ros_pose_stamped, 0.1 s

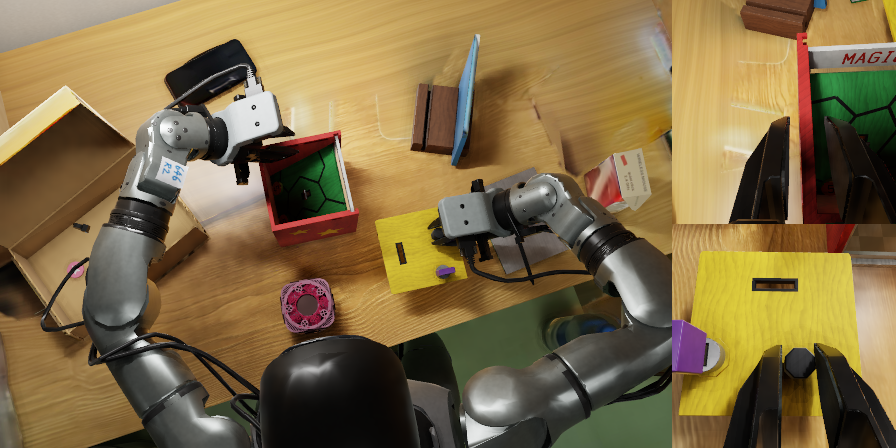R 230 -151 68, -3 71 -71, 100 6 1, 15. L 367 31 135, 6 -77 -64, -100 -6 -2, 17. Camera 97 10 942, 19 -3 -98, -15 -99 0
right_pose: {position: {x: 0.2295, y: -0.1511, z: 0.0683}, orientation: {x: -0.631, y: -0.675, z: -0.267, w: 0.275}}
right_gripper: {position: 0.0149}
left_pose: {position: {x: 0.3673, y: 0.0309, z: 0.1346}, orientation: {x: 0.654, y: -0.626, z: 0.315, w: 0.284}}
left_gripper: {position: 0.0171}

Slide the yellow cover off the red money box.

right_pose: {position: {x: 0.2137, y: -0.1494, z: 0.0553}, orientation: {x: -0.633, y: -0.674, z: -0.262, w: 0.278}}
right_gripper: {position: 0.0000}
left_pose: {position: {x: 0.3654, y: 0.0313, z: 0.1277}, orientation: {x: 0.660, y: -0.622, z: 0.308, w: 0.286}}
left_gripper: {position: 0.0000}
